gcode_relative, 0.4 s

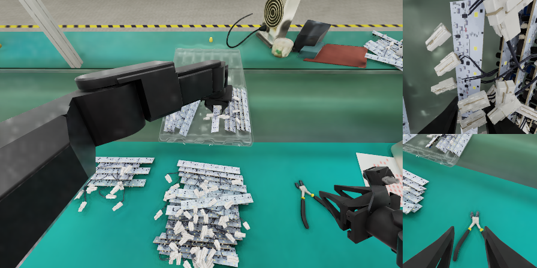R 306 -262 125, 67 24 -71, 34 -94 0, 38. L 628 -24 17, -3 -11 -99, -11 -99 11, 32. Base. Camera 217 26 544, 50 1 -87, 1 -100 -1

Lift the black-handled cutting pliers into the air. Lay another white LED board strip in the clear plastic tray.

T1 G91 G1 X0.0 Y0.0 Z0.0 A0.0 B0.0 C0.0 S38.5
T2 G91 G1 X-20.8 Y-0.6 Z51.9 A-1.2 B0.8 C-8.2 S38.0
